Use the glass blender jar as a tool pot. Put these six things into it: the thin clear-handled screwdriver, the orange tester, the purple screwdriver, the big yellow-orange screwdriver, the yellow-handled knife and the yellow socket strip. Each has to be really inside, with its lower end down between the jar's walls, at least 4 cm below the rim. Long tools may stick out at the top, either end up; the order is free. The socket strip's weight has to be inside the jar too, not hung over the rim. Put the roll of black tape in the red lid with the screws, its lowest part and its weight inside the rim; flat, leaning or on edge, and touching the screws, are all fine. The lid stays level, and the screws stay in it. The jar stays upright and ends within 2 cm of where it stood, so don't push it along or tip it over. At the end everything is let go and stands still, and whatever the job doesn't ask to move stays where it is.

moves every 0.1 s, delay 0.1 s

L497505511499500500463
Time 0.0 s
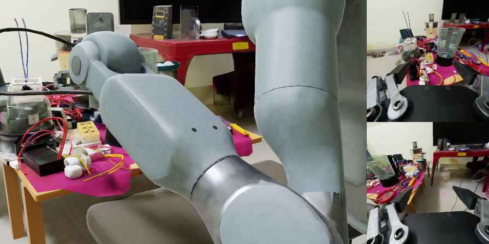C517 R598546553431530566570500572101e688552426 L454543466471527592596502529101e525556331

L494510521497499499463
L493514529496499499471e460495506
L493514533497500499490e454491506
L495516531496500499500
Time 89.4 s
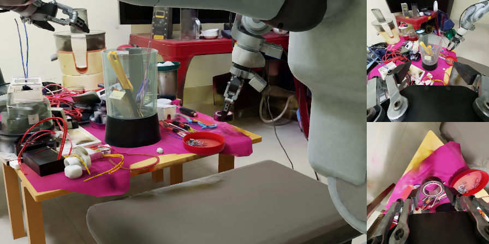C517 R530584547470595508477500403060e617453523 L440520492542546578588500453101e457488357

R502501498
hold
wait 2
R494500485
R488499472
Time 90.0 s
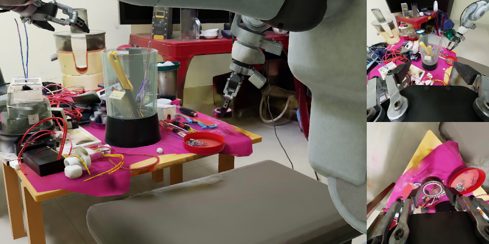C517 R530583546470595508476501403060e615451521 L440520492542546578588500453101e457488357

R485498465
R485498466
R486498465
R486498465
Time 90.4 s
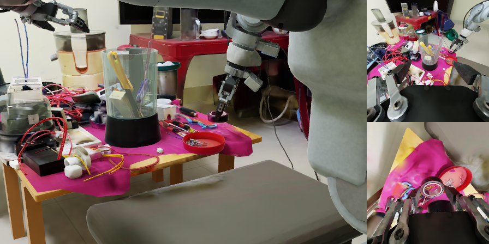C517 R524583532470595508476500403060e611449519 L440520492542546578588500453101e457488357

R486500466
R487502469
R488503471e493508503
R493502483e500510506
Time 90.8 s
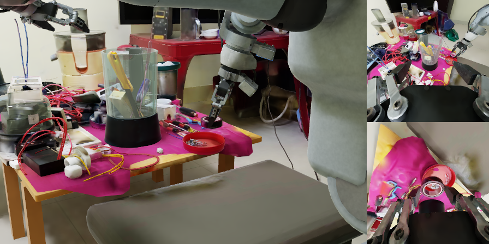C517 R519583521470595508476501403060e607449518 L440520492542546578588500453101e457488357

R497508491
R499513497
R499515498
R499512500e501516509
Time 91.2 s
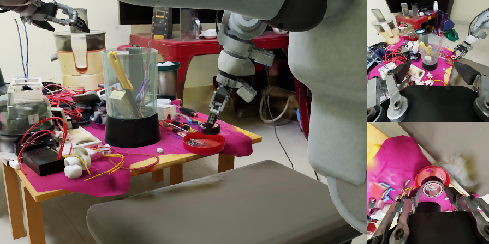C517 R518587517470595507477500403060e606453520 L440520492542546578588500453101e457488357

R499509501e504516509
R498508499
R497507499
R498507500
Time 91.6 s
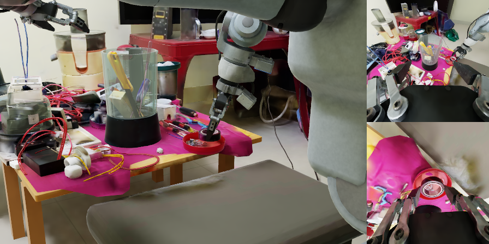C517 R518591517470595507477500403060e606458523 L440520492542546578588500453101e457488357

R498507500
R499504501e504510505
R499502502500500500514e505508505
R498499501499500501511
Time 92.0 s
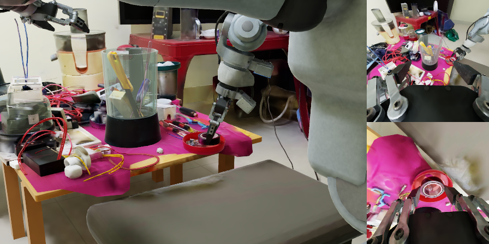C517 R518593517470595507477500403060e605460523 L440520492542546578588500453101e457488357

R498499501500500501510
hold
hold
hold
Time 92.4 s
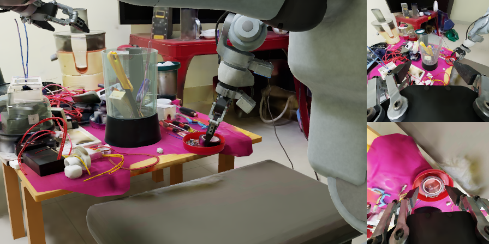C517 R518593518470595507477500403070e607460524 L440520492542546578588500453101e457488357

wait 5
R500484500
R501469500
R501453500500500500532
R505449499500500500532
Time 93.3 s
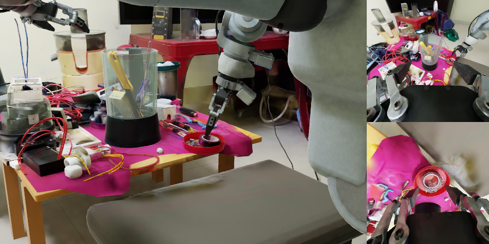C517 R518585517470595507476500403074e610456522 L440520492542546578588500453101e457488357

R506444498501500500523
R507443498500500500507
R503465499
R500488500
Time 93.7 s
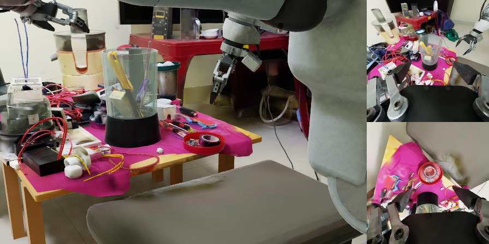C517 R520563517470595507476500403101e618445518 L440520492542546578588500453101e457488357

R502501498
R502501499
hold
hold
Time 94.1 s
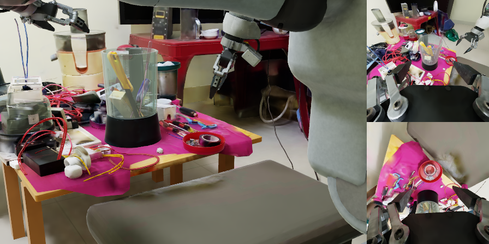C517 R520563517470595507476500403101e619443517 L440520492542546578588500453101e457488357

hold
hold
hold
hold
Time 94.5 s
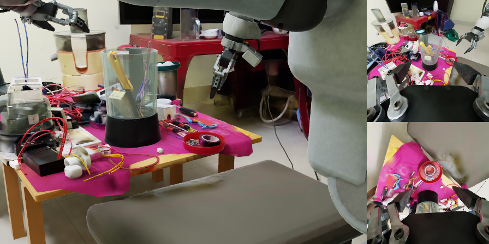C517 R521563517470595507476499403101e619443517 L440520492542546578588500453101e457488357

hold
hold
hold
hold
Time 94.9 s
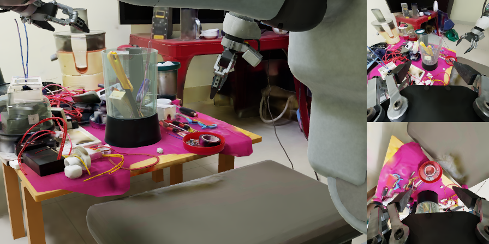C517 R521563517470595507476499403101e619443517 L440520492542546578588500453101e457488357

hold
hold
hold
hold
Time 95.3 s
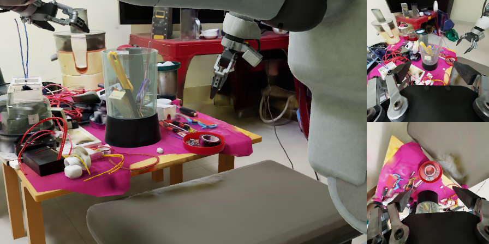C517 R521563517470595507476499403101e619443517 L440520492542546578588500453101e457488357

done
